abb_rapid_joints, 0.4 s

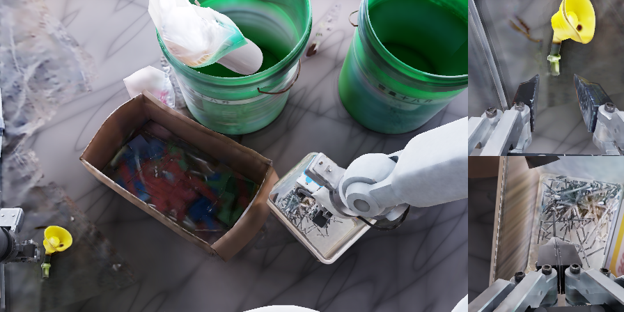R joints 21 39 -118 105 92 -16 16, 288 -240 107, 9 17 -98, 64 -76 -7, 2. L joints -27 -41 125 -93 -123 20 -16, 337 350 103, 0 0 -100, -21 -98 0, 33. Camera 103 -26 1188, 31 -7 -95, -24 -97 0
T_ROB_R: MoveAbsJ [21.4,39.0,-118.2,105.4,92.5,-15.8,15.7], vmax, fine, tool0;
T_ROB_R: g_MoveTo 1.7;
T_ROB_L: MoveAbsJ [-27.4,-41.4,124.6,-92.6,-123.2,19.6,-16.0], vmax, fine, tool0;
T_ROB_L: g_MoveTo 32.8;

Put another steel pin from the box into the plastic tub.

T_ROB_R: MoveAbsJ [13.7,41.3,-115.2,98.6,90.7,-13.5,14.4], vmax, fine, tool0;
T_ROB_R: g_MoveTo 0.0;
T_ROB_L: g_MoveTo 31.6;
